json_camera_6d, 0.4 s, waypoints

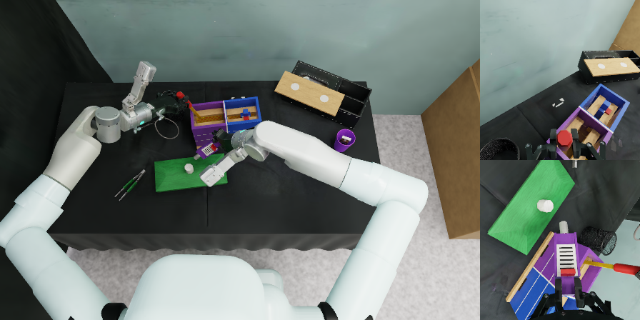R -62 -50 1040, -46 -3 89, -62 -70 -35, 16. L -179 -192 1076, 63 -40 66, 75 52 -41, 19. Camera 1177, -1 -37 -93
{"right": {"position": [-0.062, -0.050, 1.040], "rotation": [-0.632, 0.711, -0.308, -0.622, -0.702, -0.346], "gripper": 0.016}, "left": {"position": [-0.179, -0.192, 1.076], "rotation": [0.176, -0.757, -0.629, 0.752, 0.516, -0.410], "gripper": 0.019}}

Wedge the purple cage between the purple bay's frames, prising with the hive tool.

{"right": {"position": [-0.080, -0.137, 1.026], "rotation": [-0.292, 0.950, 0.110, -0.922, -0.249, -0.295], "gripper": 0.000}, "left": {"position": [-0.179, -0.192, 1.076], "rotation": [0.185, -0.759, -0.624, 0.754, 0.517, -0.405], "gripper": 0.000}}
